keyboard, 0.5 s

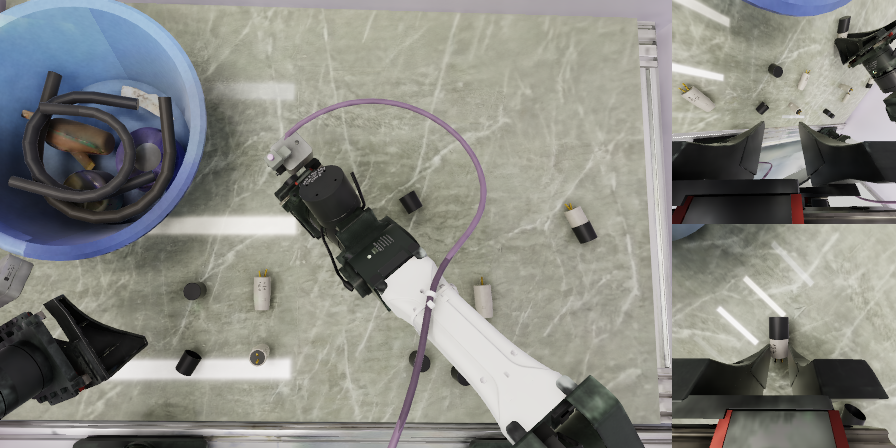R -26 677 107, -47 73 49, 72 0 69, 26. L -252 535 -99, 35 86 37, 81 -48 35, 56. Camera 701, 3 99 10, 100 -3 0

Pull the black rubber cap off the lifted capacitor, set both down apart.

R> d34 r60 s90 i8 q20 j14 x26 L> d97 r29 w24 i1 e25 l23
